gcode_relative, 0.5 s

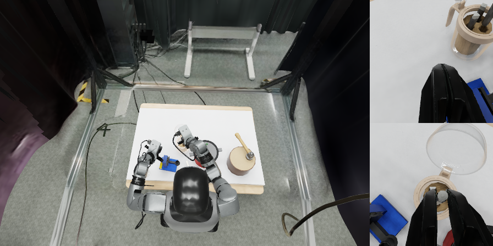R 377 44 196, 59 37 -72, 55 -84 2, 11. L 330 169 154, 71 -41 -57, -50 -86 -1, 0. Camera -124 22 1224, 50 1 -87, 2 -100 0

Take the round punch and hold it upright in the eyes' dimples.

T1 G91 G1 X-5.9 Y-6.2 Z20.2 A-3.6 B-11.9 C5.2 S0.0
